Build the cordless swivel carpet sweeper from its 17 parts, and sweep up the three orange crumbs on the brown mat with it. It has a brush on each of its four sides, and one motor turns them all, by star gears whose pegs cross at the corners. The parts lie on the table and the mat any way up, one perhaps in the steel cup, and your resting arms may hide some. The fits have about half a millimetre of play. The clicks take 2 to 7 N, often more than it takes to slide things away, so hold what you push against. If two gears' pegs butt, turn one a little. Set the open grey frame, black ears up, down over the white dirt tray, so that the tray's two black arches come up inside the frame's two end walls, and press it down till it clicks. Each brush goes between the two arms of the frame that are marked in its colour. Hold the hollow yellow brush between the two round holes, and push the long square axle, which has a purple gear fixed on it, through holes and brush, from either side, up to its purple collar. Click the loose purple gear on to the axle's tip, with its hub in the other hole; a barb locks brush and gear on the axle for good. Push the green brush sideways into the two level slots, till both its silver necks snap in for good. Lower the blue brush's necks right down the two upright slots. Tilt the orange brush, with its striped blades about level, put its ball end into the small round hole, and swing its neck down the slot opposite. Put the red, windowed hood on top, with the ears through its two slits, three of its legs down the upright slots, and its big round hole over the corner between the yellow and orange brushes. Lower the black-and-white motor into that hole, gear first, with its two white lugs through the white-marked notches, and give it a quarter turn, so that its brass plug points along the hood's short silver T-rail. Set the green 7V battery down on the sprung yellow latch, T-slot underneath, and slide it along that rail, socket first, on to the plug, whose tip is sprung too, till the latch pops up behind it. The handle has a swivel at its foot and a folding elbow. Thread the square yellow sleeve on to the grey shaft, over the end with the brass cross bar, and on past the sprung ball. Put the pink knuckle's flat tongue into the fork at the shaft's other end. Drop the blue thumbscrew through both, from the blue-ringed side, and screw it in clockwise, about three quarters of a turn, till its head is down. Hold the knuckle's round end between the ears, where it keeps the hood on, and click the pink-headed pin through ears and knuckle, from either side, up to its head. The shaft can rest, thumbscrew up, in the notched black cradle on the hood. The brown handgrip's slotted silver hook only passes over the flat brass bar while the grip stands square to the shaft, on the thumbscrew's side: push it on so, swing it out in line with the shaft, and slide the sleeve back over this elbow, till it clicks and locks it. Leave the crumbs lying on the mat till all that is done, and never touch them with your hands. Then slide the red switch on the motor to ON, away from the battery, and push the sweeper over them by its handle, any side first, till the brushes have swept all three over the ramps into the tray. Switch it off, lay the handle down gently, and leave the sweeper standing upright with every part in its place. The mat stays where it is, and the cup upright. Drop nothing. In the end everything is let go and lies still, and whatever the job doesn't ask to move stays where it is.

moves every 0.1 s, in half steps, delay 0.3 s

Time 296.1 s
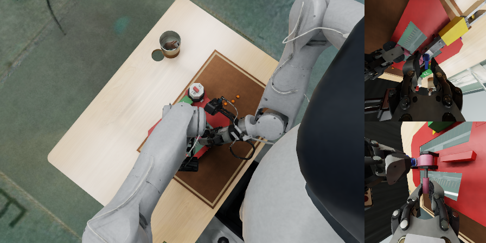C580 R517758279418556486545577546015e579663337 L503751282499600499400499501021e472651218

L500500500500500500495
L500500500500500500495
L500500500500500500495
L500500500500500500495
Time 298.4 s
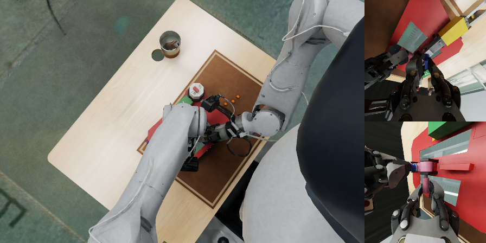C580 R515758281419556486545577546015e579662338 L503751282498600499400498502007e473656216

R490498510 L503500497
R493498508
R495498507
R495498507
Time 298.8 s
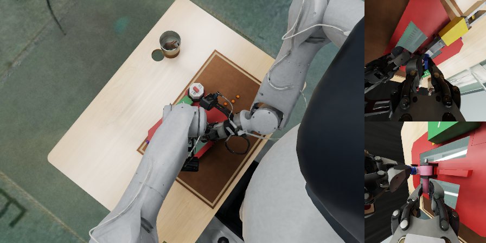C580 R513758282419556486545577546015e578662338 L503751282499600499400499501007e474656215

R493498508
R493498508
R495498507
R495498507
R493498508
R493498508
R493498508
R493498508
R493498508
R500498503501502502514 L500500500500500500490
R503500497500500500510
R505502493499498498505
R505502493 L496500501
R505500496 L496500501
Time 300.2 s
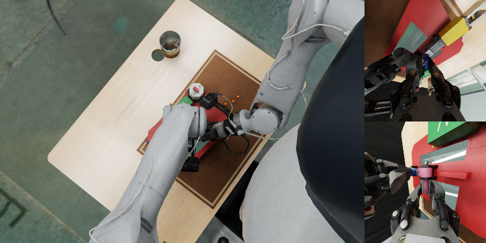C580 R513758283418556487545577546022e578662339 L503751282499600498400499501007e474656215

R506502495 L497500503
R506502495 L497500503
R507502497 L497500503
R507502497 L497500503
R507504497 L497500503
R506502495
R506502495
R506502495
R506502495
R506502495
R505502496
R503502497
hold
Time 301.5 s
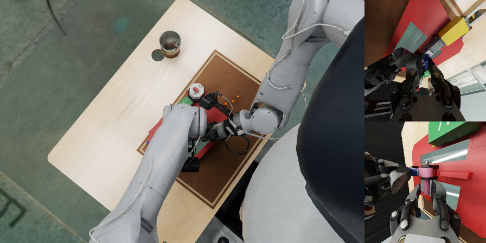C580 R513758283418556486545577546025e578662339 L503751282499600498400499501007e474656215

hold
R524484504 L498500501502516499494
R545464507 L498500501502532499494
R539446517 L497500500502534499494
R521434519502502499500 L499500498500530500494
R507436518 L500500500500524500494
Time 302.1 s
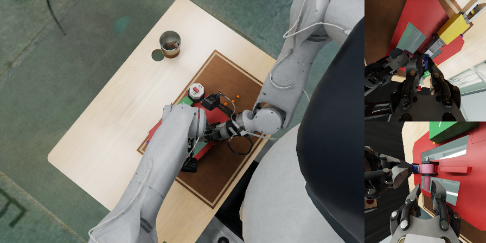C580 R516756282419556485545577546025e580660340 L503751282500600499400500509007e473656215

R506456539509502495511 L500500500500524500494
R509470565516504492511 L500500500500528500494
R505476563513504494507 L500500500500524500494
R508484563514504491500 L500500500501522502494
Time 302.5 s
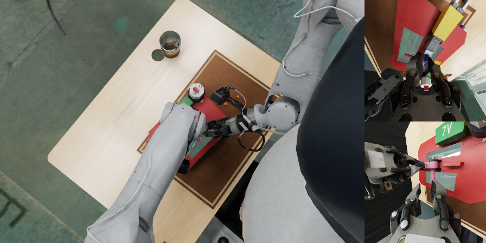C580 R521745285420558487546575547027e585652347 L503751281500600499405500530007e472654216

R510492572517506489500 L500500500501524502494
R509490581518506491500 L500500500500524500494
R504492553512504496500 L500498500500516500494
R500492554512504493500 L500498500500516500494
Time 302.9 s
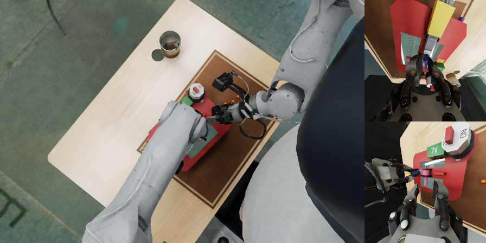C580 R524741297424564495552566554035e588644351 L503751281499600500412500547007e472652217

R499492565517506489500 L503500500500522500494
R493488580520506489500 L501500502500526500494
R495490551512504496500 L500500500500516500494
R488490551512504496500 L500500500500514500494
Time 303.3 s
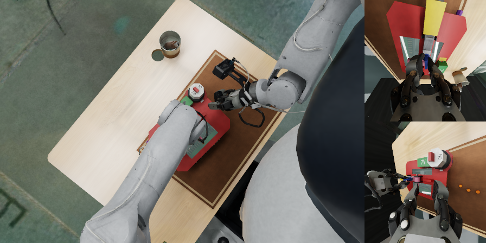C580 R525740309428570504558556559035e591638354 L503751281499600500419500559007e471650218

R485494564517504489500 L502500499500522500494
R476488579520506489500 L502500499500524500494
R479488550513504494500 L502500499500516500494
R473488545513504494500 L503500500500516500494
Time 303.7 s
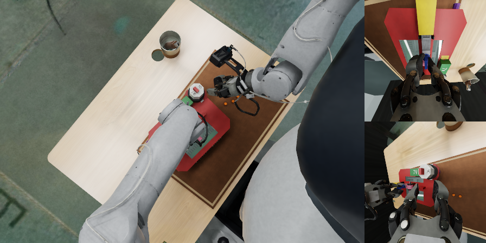C580 R525739320434574514563546562035e592634355 L503751281499600500428500570007e471649219

R466490556516504492500 L503500500500522500494
R455486568519504492500 L503500500500524500494
R468488544513502494500 L502500499500516500494
R463488540512502496500 L500500500500516500494
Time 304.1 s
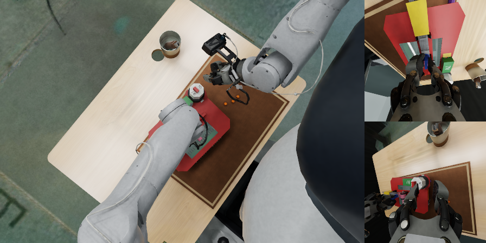C580 R521738331440576524568534565035e590630355 L503751280499600500439499579007e470648220

R457492548516504492500 L503500500500522500494
R443486559519504492500 L501500502500524500494
R457488535512502496500 L501500502500516500494
R459492538512502496500 L500500500500518500494
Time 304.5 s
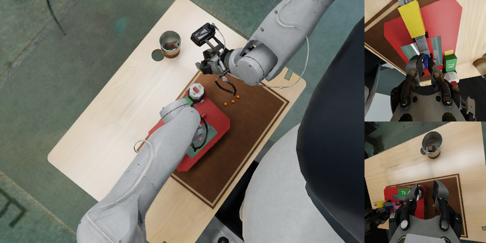C580 R515737341446577534572522566035e585629355 L502751280499600500451499587007e470646221

R457500545514504491500 L502500499500524500494
R451498548515504493500 L502500499500524500494
R466514525509502495500 L502500499500520500494
R485530510 L502500499500516500494
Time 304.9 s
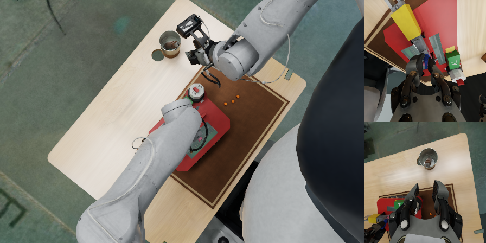C580 R507736350451576543574511566035e577628353 L502751280499600500465499594007e470645223

R494534505 L503500500500512500494
R494526505502500499500 L503500500500510500494
R495522504 L502500499499510498494
R496518501 L502500499499508498494
